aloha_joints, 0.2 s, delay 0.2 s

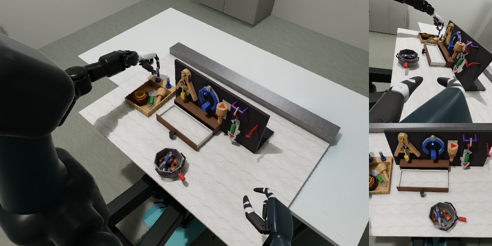R joints -2 -71 -13 -7 30 -4 33, 379 -352 257, 30 89 -33, 94 -22 26, 24, tips -6 70 200, 0 112 197, -12 80 139, -35 88 135, -57 99 133. L joints -73 38 -64 63 -3 7 -14, 686 356 120, 26 -44 -86, 87 50 1, 13, tips -15 91 187, -7 157 172, 5 111 123, 28 117 119, 51 127 115. Camera 28 -422 942, 47 43 -77, 67 -74 0
[-1.280, 0.661, -1.114, 1.091, -0.046, 0.115, -0.249, 0.13, -0.015, 0.091, 0.187, -0.007, 0.157, 0.172, 0.005, 0.111, 0.123, 0.028, 0.117, 0.119, 0.051, 0.127, 0.115, -0.037, -1.240, -0.226, -0.130, 0.522, -0.062, 0.579, 0.25, -0.006, 0.070, 0.200, 0.000, 0.112, 0.197, -0.012, 0.080, 0.139, -0.035, 0.088, 0.135, -0.057, 0.099, 0.133]

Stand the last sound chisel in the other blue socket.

[-1.269, 0.644, -1.114, 1.124, -0.046, 0.095, -0.230, 0.00, -0.015, 0.090, 0.186, -0.007, 0.157, 0.172, 0.005, 0.111, 0.123, 0.028, 0.117, 0.119, 0.051, 0.127, 0.115, -0.037, -1.240, -0.226, -0.130, 0.522, -0.062, 0.579, 0.31, -0.006, 0.070, 0.200, 0.000, 0.112, 0.197, -0.012, 0.080, 0.139, -0.035, 0.088, 0.135, -0.057, 0.099, 0.133]
